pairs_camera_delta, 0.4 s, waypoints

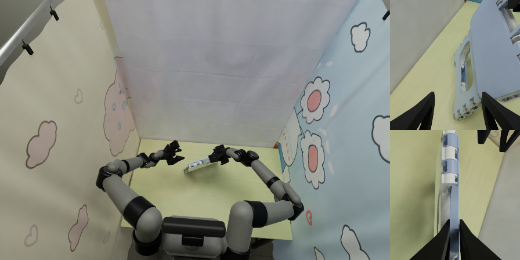R 89 157 1266, -69 30 66, -31 -94 9, 9. L -79 141 1303, 79 5 61, 36 77 -53, 51. Camera 1408, 3 -55 -83

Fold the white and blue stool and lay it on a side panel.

R: position x=+20 y=+55 z=-3 rotation rx=+10.9 ry=-3.0 rz=+2.4 grip=-9 | L: position x=-4 y=+1 z=+2 rotation rx=-0.2 ry=+2.1 rz=-1.8 grip=-5
